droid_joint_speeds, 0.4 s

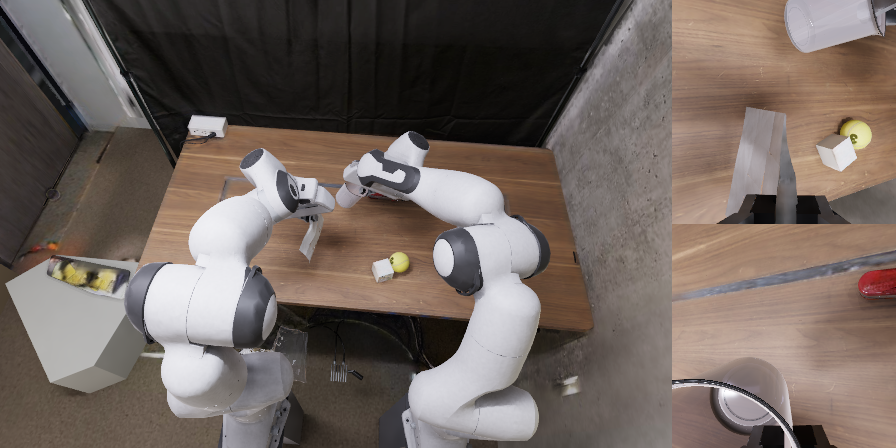R joints -6 32 24 -105 21 139 45, 628 -13 175, 0 45 -89, -1 -89 -45, 3. L joints 14 -3 -20 -138 -39 130 69, 474 140 243, -1 -46 -89, -5 -89 46, 9. Camera -122 29 1237, 51 3 -86, 8 -100 1

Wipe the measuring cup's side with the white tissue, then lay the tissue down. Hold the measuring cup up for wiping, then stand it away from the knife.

[-0.26, -0.04, 0.32, -0.06, 0.50, -0.01, -0.35, 1.00, 0.07, 0.40, 0.09, 0.46, -0.08, -0.17, 0.09, 1.00]
